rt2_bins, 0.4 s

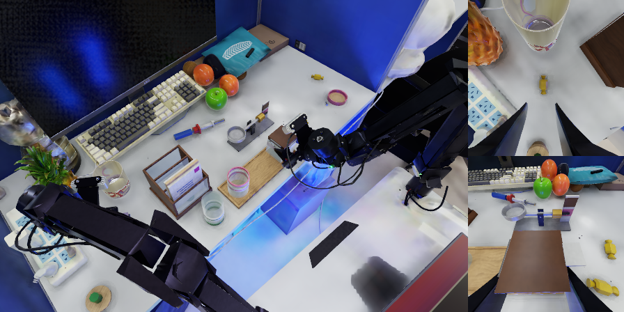R 334 -74 67, 86 9 -50, 10 -99 0, 62. L 429 456 80, 29 -18 -94, -51 -86 0, 42. Camera 18 368 766, 44 -35 -83, -62 -78 0

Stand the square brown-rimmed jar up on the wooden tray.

0 128 128 125 128 128 128 193 128 128 128 128 128 128 134
